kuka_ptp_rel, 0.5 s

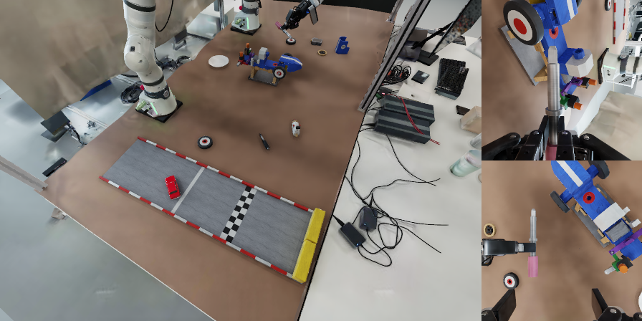R joints 35 21 36 -88 -20 118 110, 305 125 365, 17 19 -97, -52 -81 -26, 88. L joints 2 14 -21 -123 -49 105 36, 394 195 227, -49 -67 -56, -20 -54 82, 14. Camera 846 -1128 869, -28 48 -83, 87 49 -2

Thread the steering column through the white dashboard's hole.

R: PTP_REL {A1 0.09, A2 0.77, A3 -0.26, A4 -0.43, A5 -0.54, A6 0.81, A7 0.05}
R: GRIP(87.7)
L: PTP_REL {A1 0.86, A2 1.61, A3 -2.07, A4 0.30, A5 -8.40, A6 -5.79, A7 0.08}
L: GRIP(0.5)
